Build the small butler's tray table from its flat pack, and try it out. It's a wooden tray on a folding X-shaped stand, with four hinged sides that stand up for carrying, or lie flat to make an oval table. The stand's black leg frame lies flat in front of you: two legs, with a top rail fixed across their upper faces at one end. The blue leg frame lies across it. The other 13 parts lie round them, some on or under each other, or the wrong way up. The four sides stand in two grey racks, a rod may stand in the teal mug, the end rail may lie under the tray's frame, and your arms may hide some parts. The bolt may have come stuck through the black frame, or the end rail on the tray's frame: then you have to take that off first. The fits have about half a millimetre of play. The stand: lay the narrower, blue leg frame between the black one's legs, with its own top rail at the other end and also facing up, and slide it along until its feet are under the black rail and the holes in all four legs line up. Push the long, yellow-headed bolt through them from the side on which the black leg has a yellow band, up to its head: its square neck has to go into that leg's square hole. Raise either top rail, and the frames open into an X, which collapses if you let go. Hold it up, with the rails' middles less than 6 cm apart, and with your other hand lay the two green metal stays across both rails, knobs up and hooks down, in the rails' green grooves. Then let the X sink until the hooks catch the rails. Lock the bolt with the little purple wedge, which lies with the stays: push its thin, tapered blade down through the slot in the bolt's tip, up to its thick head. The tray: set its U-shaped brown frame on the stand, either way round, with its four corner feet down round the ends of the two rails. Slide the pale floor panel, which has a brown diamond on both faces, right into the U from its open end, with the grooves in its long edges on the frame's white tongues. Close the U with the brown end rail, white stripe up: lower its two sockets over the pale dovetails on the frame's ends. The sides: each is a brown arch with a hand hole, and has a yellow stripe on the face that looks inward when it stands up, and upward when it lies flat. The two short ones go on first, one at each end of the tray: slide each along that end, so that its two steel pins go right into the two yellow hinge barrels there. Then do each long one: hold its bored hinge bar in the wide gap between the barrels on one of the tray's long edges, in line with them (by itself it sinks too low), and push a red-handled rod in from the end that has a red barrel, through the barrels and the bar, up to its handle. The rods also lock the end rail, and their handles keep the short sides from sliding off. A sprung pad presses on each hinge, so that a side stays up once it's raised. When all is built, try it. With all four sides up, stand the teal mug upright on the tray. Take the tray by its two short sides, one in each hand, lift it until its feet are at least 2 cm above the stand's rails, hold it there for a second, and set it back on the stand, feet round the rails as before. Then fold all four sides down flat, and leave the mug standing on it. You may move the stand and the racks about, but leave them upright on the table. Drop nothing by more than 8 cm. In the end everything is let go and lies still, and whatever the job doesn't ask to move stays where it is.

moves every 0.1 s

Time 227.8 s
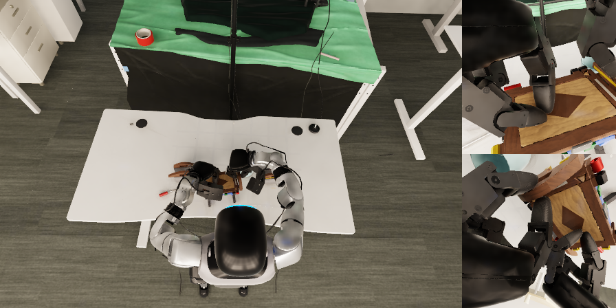C560 R518742367504600503401504489015e558706331 L490750360518598498445509417000e452727304

R500499499500500499509 L501495501
R500494499500500500507 L501492501
R500488499500500501506 L501489501
R502485500500500500506 L501485502
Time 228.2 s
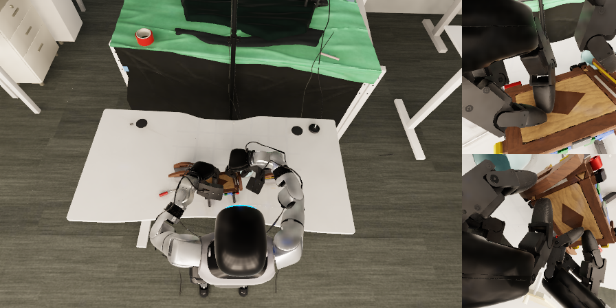C560 R518740366504600504401505488018e558706331 L489750359516599494444504417000e452727304

R501483500500500501506 L501482504503500498500
R500488501500500501505 L502484505504500498500
R500494501500501501505 L502488505503500498500
R501497501500501500505 L502491505503500498500
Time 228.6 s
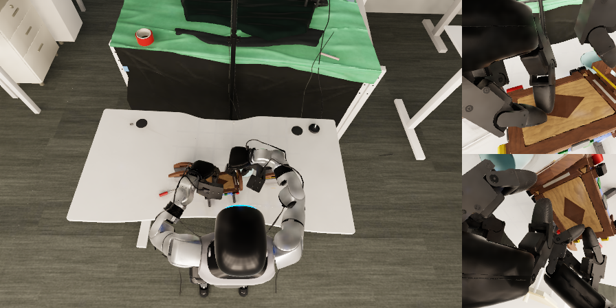C560 R518736366504600504401504488019e559705332 L489748359516599495444505417000e452726305

R501498500500501500505 L502491504503500498500
R501499500500501500505 L501492504503500498500
L502492504503500498500
L501494504
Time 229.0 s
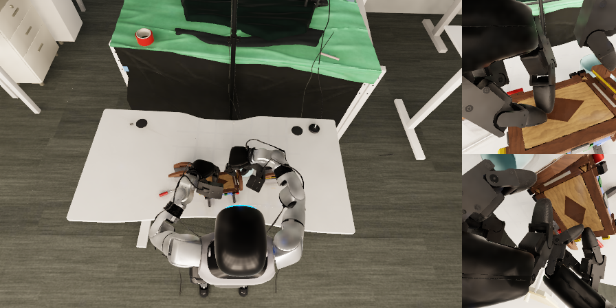C560 R518736366504600504401504489019e559705331 L490747359517598496444507417000e452726305

L501496502
L501498501
hold
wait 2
L495478504500497502528
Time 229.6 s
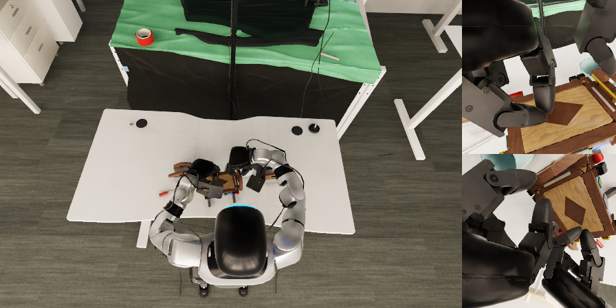C560 R518736366504600504401504489019e559705331 L490745360518598497444508417001e452725306

L490457508501494504528
L485442511501491505524
L484442511500489505516
L478452515500486507512
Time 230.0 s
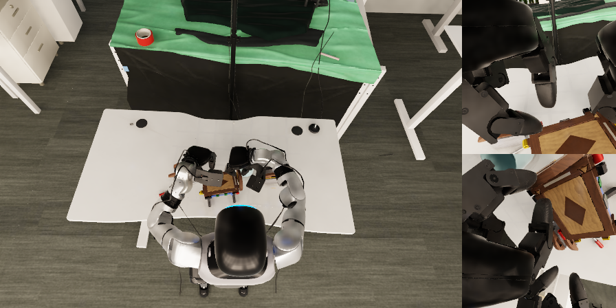C560 R518736366504600504401504489019e559705331 L486725364511599502451507413018e451718313

L473462519500482509509
L467479523501479511507
L466491525501478512506
L466500525501479512506
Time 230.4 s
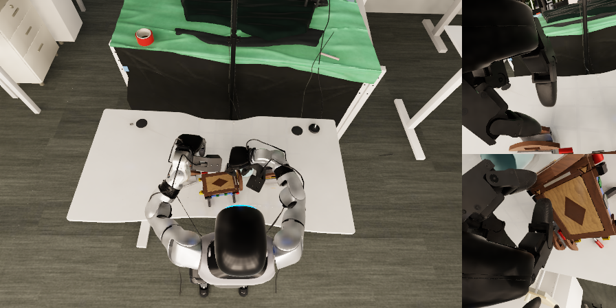C560 R518736366504600504401504489019e559705331 L476717371499600505469504405020e451710318

L466502526501479512506
L465510525501479513505
L465517525502479513505
L476515517501486510505
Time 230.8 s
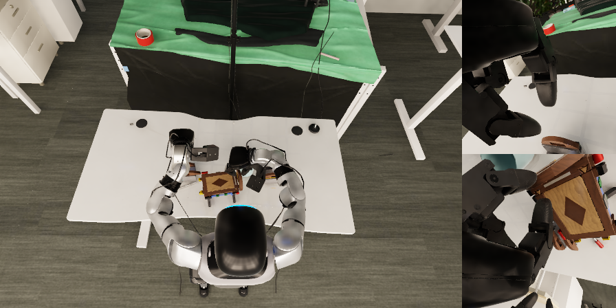C560 R518736366504600504401504489019e559705331 L466720378486599504490502401021e452708321

L483521512501490507505
L486528510502492506505
L486536510502492506505
L486539509501492506505
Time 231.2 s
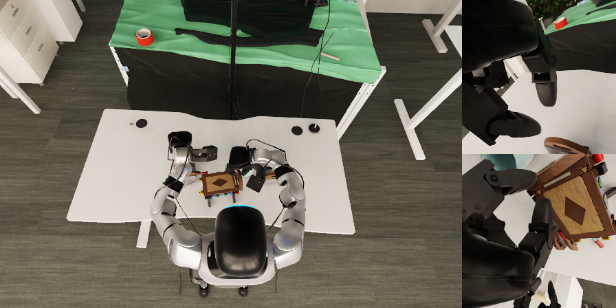C560 R518736366504600504401504489019e559705331 L463730382481598504498504400021e454712320

L487539508501493506505
L488538507501494506505
L490526505500496505505
L491522504500497504505
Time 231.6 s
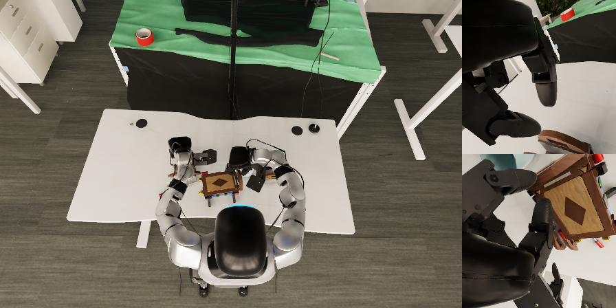C560 R518736366504600504401504489019e559705331 L460741384478597503504504400021e458716320

L492520503500497504505
L495520502500498504505
L495517502500498504505
L495514501500498504505
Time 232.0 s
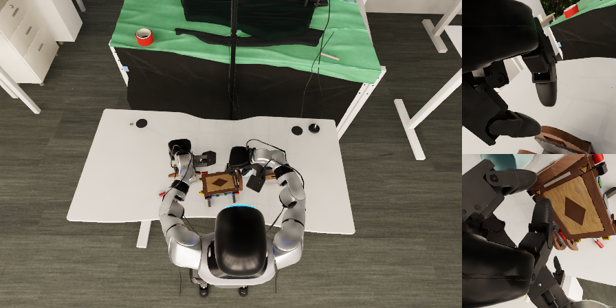C560 R518736366504600504401504489019e559705331 L459747385476597503507505400021e460717320

L496513501499499503505
L496511501499499503505
L496511500499499503505
L497509501500499502505
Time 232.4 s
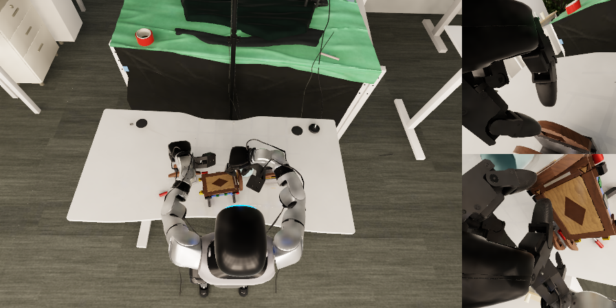C560 R518736366504600504401504489019e559705331 L458750385474597502509505400021e461718321

L498507501500500502505
L499505501500500502505
L499502501500500502505
L500501500500500502505
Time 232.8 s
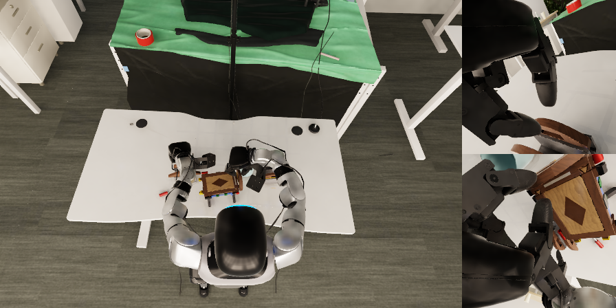C560 R518736366504600504401504489019e559705331 L457752385474596502509505401021e462718321

L499499501500501502505
L500499501500501502505
L500499501500501502505
L499499501500500502505
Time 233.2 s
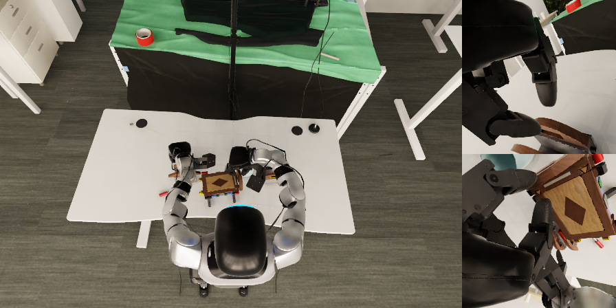C560 R518736366504600504401504489019e559705331 L457752385474596502509504400021e462718321

L500499501501500501505
L500499500500500501505
L500499500500500501505
L500500500500500500505
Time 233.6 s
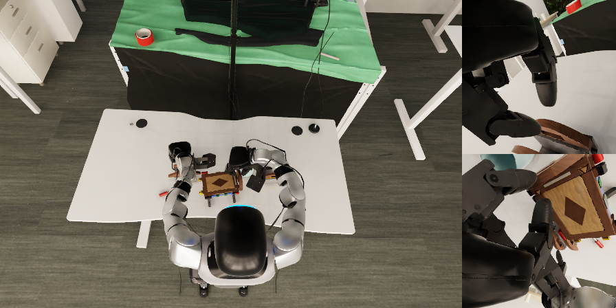C560 R518736366504600504401504489019e559705331 L457752385473596502509505401021e462718321

L500500500500500500505
L500500500500500500505
L499505500500500500505
L498510500500499500505
L497513500500498500505
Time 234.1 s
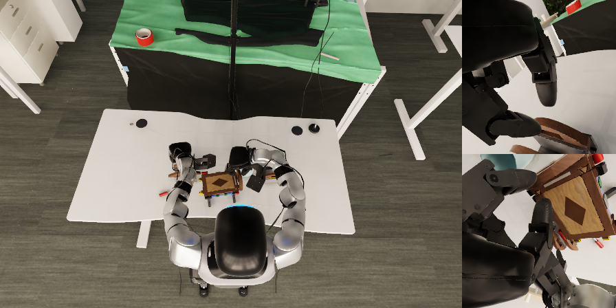C560 R518736366504600504401504489019e559705331 L457754385472596503509505401021e463719321

L497512499500498499505
L497510499500498499505
L498510500500499498505
L498511499499499498505
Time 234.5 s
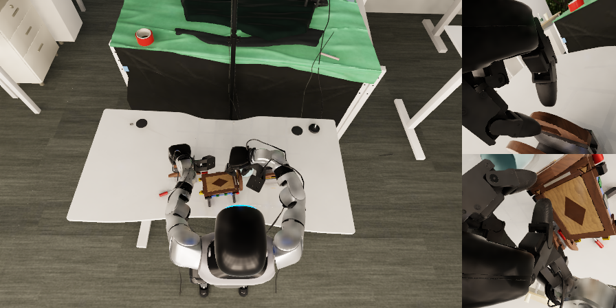C560 R518736366504600504401504489019e559705331 L456757385471596502511506401021e465719321

L498510499500498499505
L499507500500499499505
L500504500500499499505
L500502500500499499505
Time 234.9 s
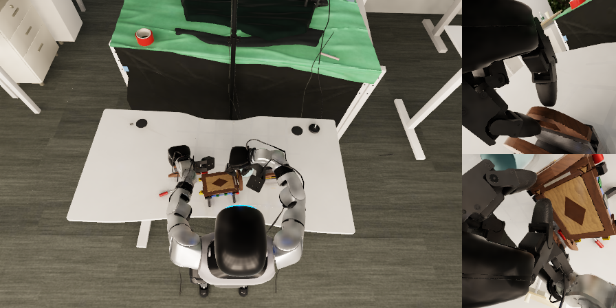C560 R518736366504600504401504489019e559705331 L455759385471596502512506401021e466719322

L501501500500500499505
L501501500500500499505
L500500500500500499505
L500500500500499499505
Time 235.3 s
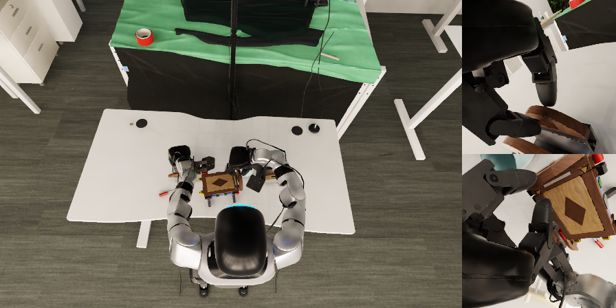C560 R518736366504600504401504489019e559705331 L456759385472596502512506401021e466719322

L500500500500500499505
L500500500500500499505
L500500500500500500505
L500500500500500500505
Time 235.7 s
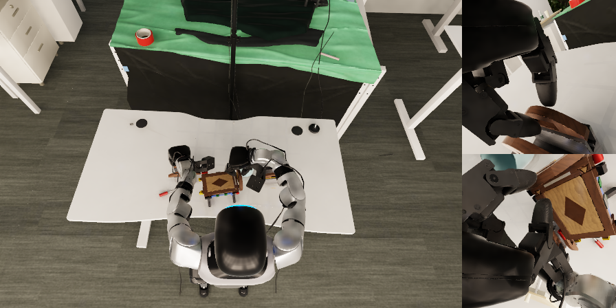C560 R518736366504600504401504489019e559705331 L456759385472596502512506401021e466719322

L500500499500500500477
L500500500500500500477
L500500500500500500485
L499503498499500500494
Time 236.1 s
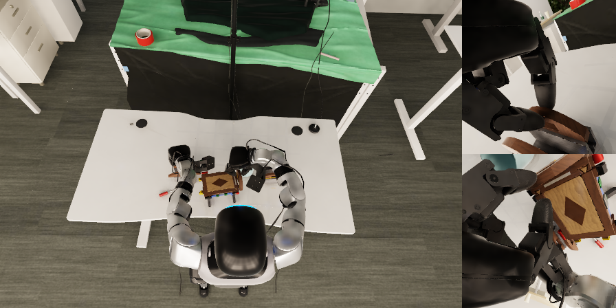C560 R518736366504600504401504489019e559705331 L456759385472596503512506401009e466719322

L500502499499500500494
L500502499499500500494
L500502499
L500502499
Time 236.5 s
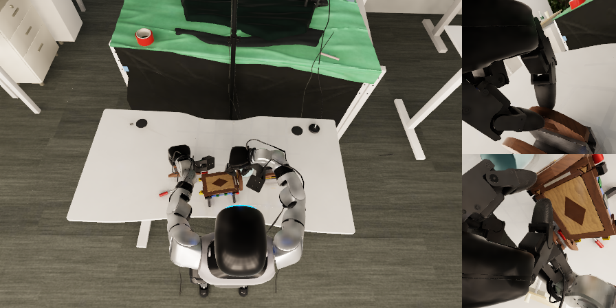C560 R518736366504600504401504489020e559705331 L456759386472596503512506401009e466719322

L500502499
hold
hold
hold
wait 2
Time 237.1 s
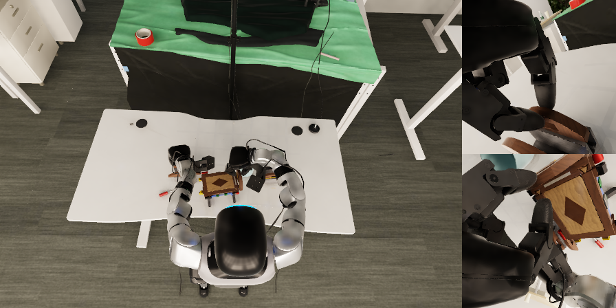C560 R518736366504600504401504489020e559705331 L456759386472596503512506401009e465719322

R500500500500500500479 L500495499
R500500500500500500479 L500488499
R500500500500500500486 L501481499
L500477500
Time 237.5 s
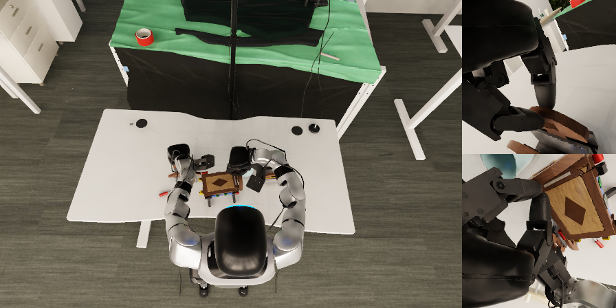C560 R518736366504600504401504489000e559705331 L456755385474596501512505401009e463718321

L500468500501501501494
L500461499501503501494
L501459499502503501494
L506460496502510502494
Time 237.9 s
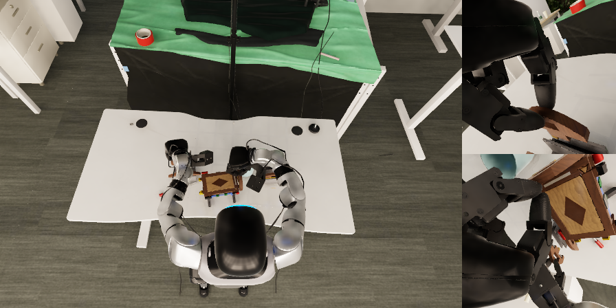C560 R518736366504600504401504489000e559705331 L455745384474596501509503400009e458716320

L509462494502516501494
R492491501497507502500 L510471491502522502494
R484482502495514504500 L514485488501523500494
R477482502494519507500 L513492488501523499494
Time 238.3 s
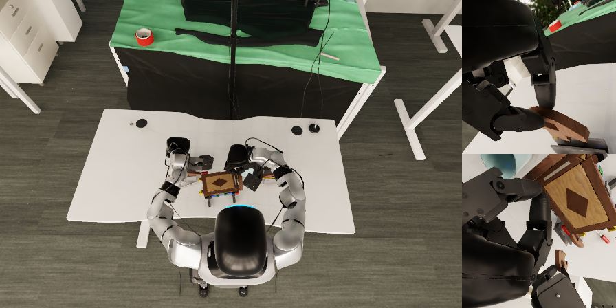C560 R515733367502600500400502499000e559706331 L458737380471596507485503401009e451714316

R475488502494520507500 L512493489501523498494
R475495503494520507500 L512493490502523498494
R474497503494520506500 L512493490502523498494
R476506504494521506500 L512493489502522499494
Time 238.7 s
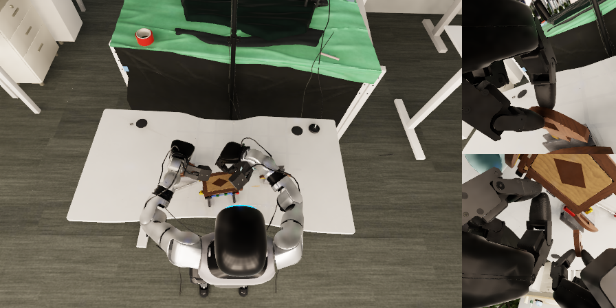C560 R507732367493599492403495523000e558711330 L462737377474596513459502409009e446713312

R477513504494521505500 L511493489501522499494
R481525504496518504500 L510494490501520498494
R485532504498514503500 L508494492501517498494
R488538504499511502500 L507495493501515498494
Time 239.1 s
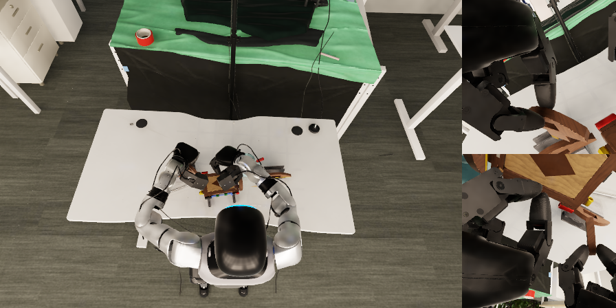C560 R501741367485598487410492543000e554717328 L466737373478596518439501421009e444711310

R493526503500507500500 L507495491501517498494
R498513502501503499500 L507496489501519498494
R499503500 L509496488501521498494
R499502499 L509497488500522498494
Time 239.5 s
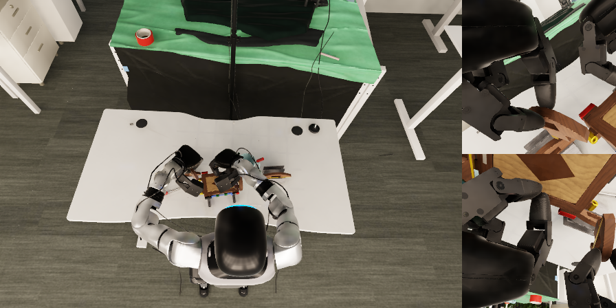C560 R500746368484598487412492547000e552719327 L469737370483596523422501438009e442709309

R499501499 L510496487500522499494
R498501499 L510494488500522498494
R498501499 L510495488500522498494
L510495488500522498494
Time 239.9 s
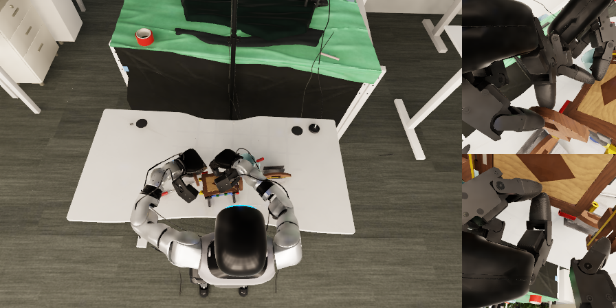C560 R500746368485598488412492547000e552719326 L473737366489596525408500461009e442707310

L506496492500514498494
L503500495501509499494
L501503498501506499494
L502504499501506499494
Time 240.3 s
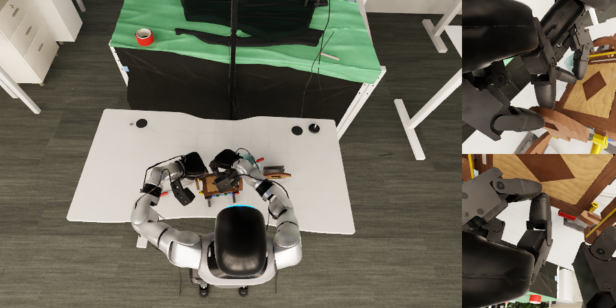C560 R500746368485598488412492547000e552719326 L474739363492596525404499473009e442707311

L502504499501505499494
L502503499501504498494
L502502499501504498494
L502503499501504498494
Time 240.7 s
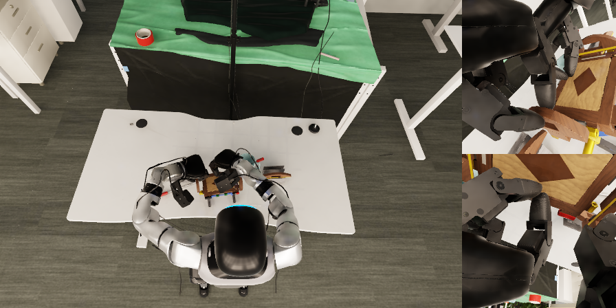C560 R500746368485598488412492546000e552719326 L475741362494597525402499480009e443707312

L501501500501503499494
L501498502
L501497502
L501495503
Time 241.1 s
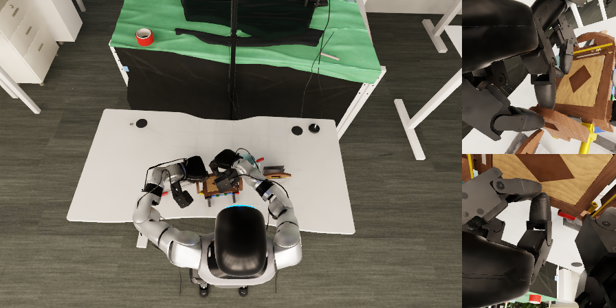C560 R500746368485598488412492546000e552719326 L476742362494597525402499482009e443708312

L500495503
L501495503
L500495503
L500496502
L500497501
hold
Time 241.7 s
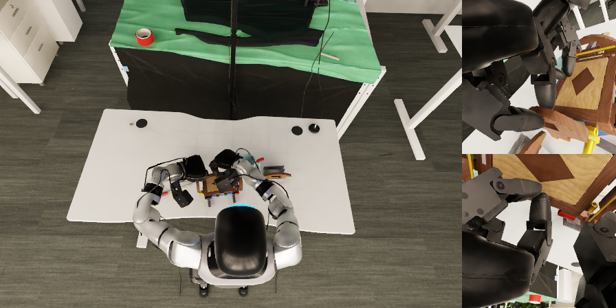C560 R500746368485598488412492546000e552719326 L476741362495596526402500482009e443707312

hold
hold
hold
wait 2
R500504500 L501501500
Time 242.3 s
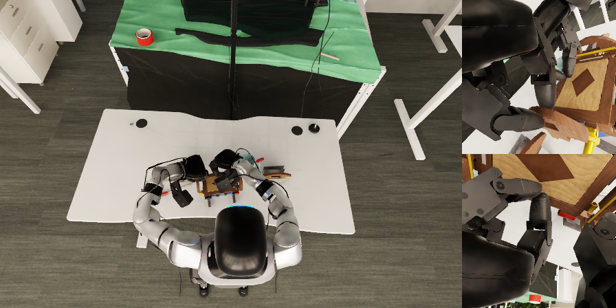C560 R499746368485598488412492546000e552719326 L476741362496596527402501482009e443707312

R499507499 L502501500500499499494
R500507499 L502501500
R501505499 L503502500
R502505499 L503502500500500499494
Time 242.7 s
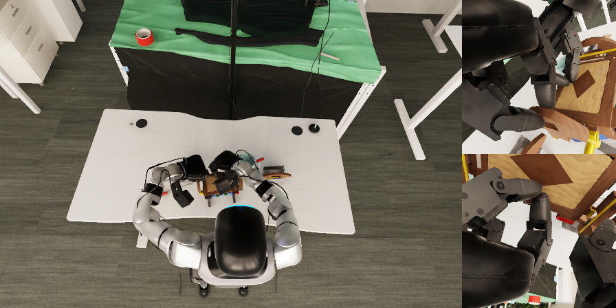C560 R499748367484598488412492546000e552719326 L476741363496596527402502481009e443708312

R502505500499500499500 L503503500
R502506499 L503503500500500498494
R504508499498500497500 L503502500
R505509498498501497500 L502503500
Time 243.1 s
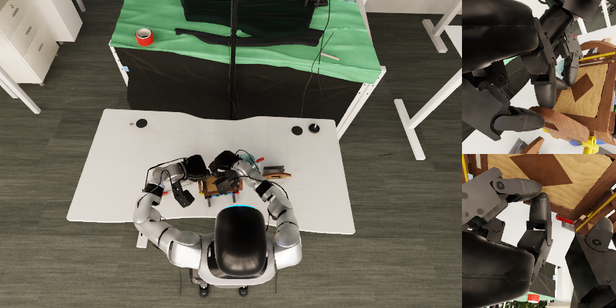C560 R499748368484598489411491545000e551719326 L477741363499596527402504481009e444708312

R506510498497502496500 L502503500
R506512497497502496500 L502503500
R506511497497501496500 L501502500
R506511497497501496500 L500502500
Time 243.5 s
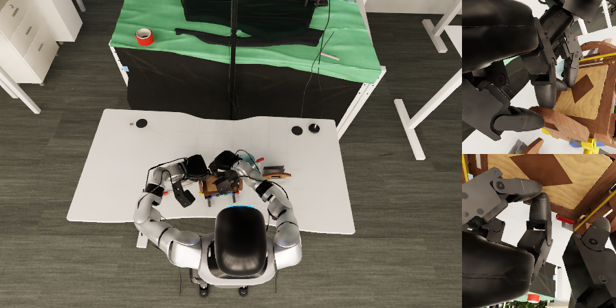C560 R499748368484598489411491545000e551719326 L478741363499596527402504481009e444708312

R506511497497501496500 L500502500
R506511497497501497500 L500502500
R506511497497501497500
R506511497497501497500
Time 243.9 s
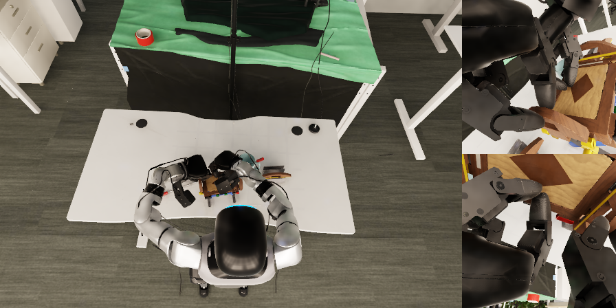C560 R499748368484598489411491545000e551719326 L478741363499596527402504480009e444708312

R506511497496502496500
R505511496496502496500
R506511496496501496500
R506511497497501497500 L500500498
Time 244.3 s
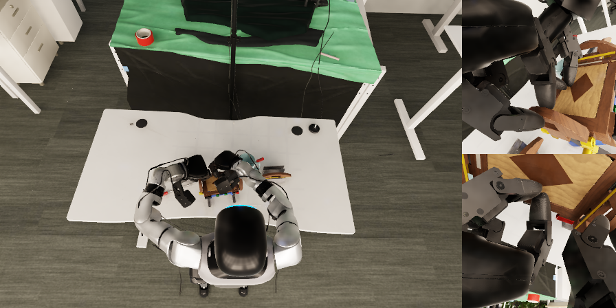C560 R499748368484598489411491545000e551719326 L478741363498596527402504481009e444709312

R506511497497501497500 L501500497500499501494
R506511497497501497500 L501500496
R506511496496501496500 L501500496
R505511496496501496500 L501498496
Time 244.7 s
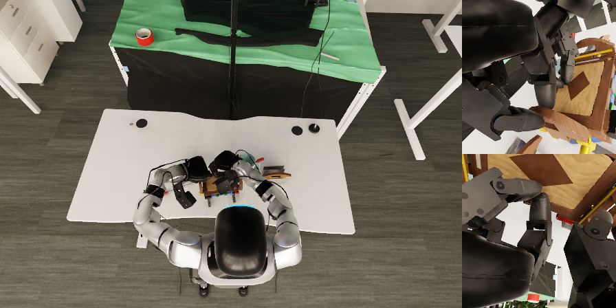C560 R499748368484598489411491545000e551719326 L478742362496596527402502480009e443709311

R506511496496501496500 L501499495
R506511497497502497500 L501499494
R506511497497502497500 L501499493
R505510497497501497500 L502499493
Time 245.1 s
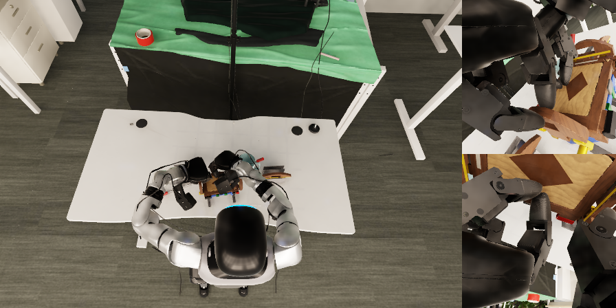C560 R499748368484598489411491545000e551719326 L478741361496596528402502479009e443709310

R505511496496501496500 L502499493
R506511496496501496500 L502499494
R506511497497502496500 L502499495
R506511497497502497500 L502499496
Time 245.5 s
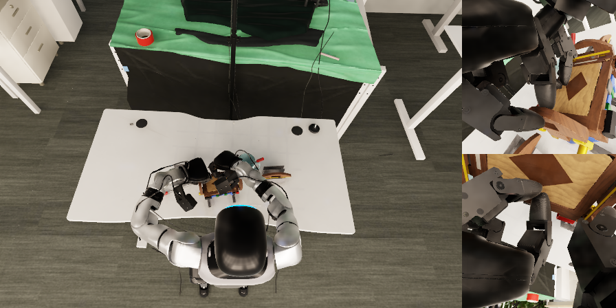C560 R499748367484598489411491545000e551719326 L478741360496596528402502478009e442709309

R506511497497502497500 L502499496
R506511497497501496500 L502499496
R507511497496501496500 L502500497
R507511497496502496500 L500500500500500500494
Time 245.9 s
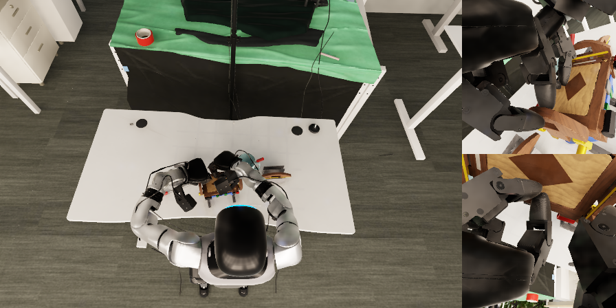C560 R499748367484598489411490545000e551719326 L478741359496596527402502478009e442709309

R507511498497502496500 L500500500
R507511498497502497500
R507511498497502496500
R507511498497502496500
